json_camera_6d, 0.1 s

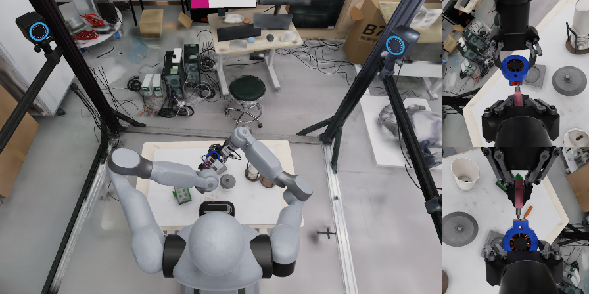R -44 58 1457, -49 36 80, -71 -69 -13, 76. L -80 112 1401, -7 -10 99, 71 69 12, 16. Camera 1459, 0 -54 -84
{"right": {"position": [-0.044, 0.058, 1.457], "rotation": [-0.499, 0.634, -0.590, -0.715, -0.687, -0.133], "gripper": 0.076}, "left": {"position": [-0.080, 0.112, 1.401], "rotation": [0.701, -0.713, -0.022, 0.709, 0.694, 0.122], "gripper": 0.016}}

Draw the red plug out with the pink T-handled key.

{"right": {"position": [-0.044, 0.058, 1.457], "rotation": [-0.499, 0.634, -0.591, -0.714, -0.687, -0.133], "gripper": 0.035}, "left": {"position": [-0.079, 0.105, 1.403], "rotation": [0.707, -0.707, -0.024, 0.703, 0.698, 0.132], "gripper": 0.000}}
